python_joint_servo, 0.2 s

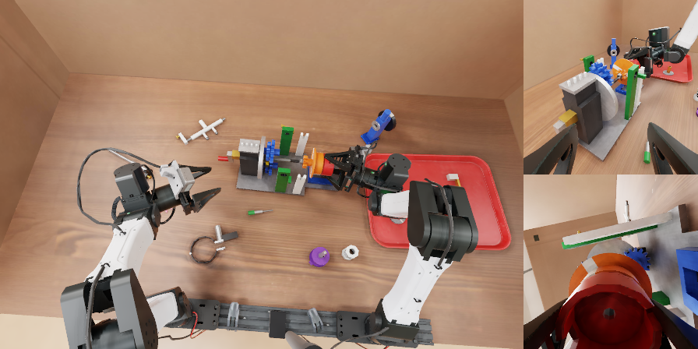R joints -3 127 51 63 -75 91, 418 -113 96, 31 95 -5, -23 2 -97, 63. L joints 20 79 32 7 76 39, 308 191 181, 51 -85 -14, -86 -51 1, 60. Camera 36 57 868, 40 1 -92, 7 -100 2
right.servo_j([-0.057, 2.210, 0.881, 1.105, -1.314, 1.581])
right.gripper.move(0.063)
left.servo_j([0.341, 1.385, 0.561, 0.121, 1.332, 0.686])
left.gripper.move(0.060)

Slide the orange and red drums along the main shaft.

right.servo_j([-0.033, 2.230, 0.889, 1.123, -1.288, 1.603])
right.gripper.move(0.048)
